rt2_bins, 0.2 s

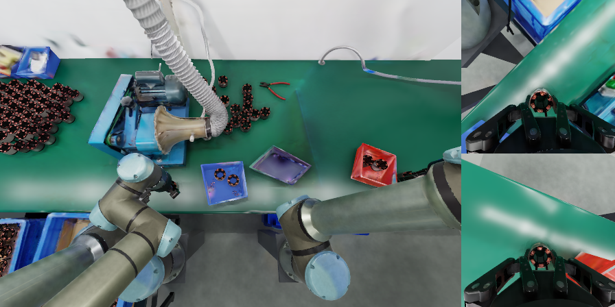R 298 -740 31, 0 0 -100, -35 94 0, 50. L 265 247 31, 0 0 -100, 70 71 0, 50. Camera 150 6 788, 32 0 -95, 0 -100 0

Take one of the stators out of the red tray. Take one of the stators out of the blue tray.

0 128 128 128 128 128 128 71 128 128 128 127 129 128 71
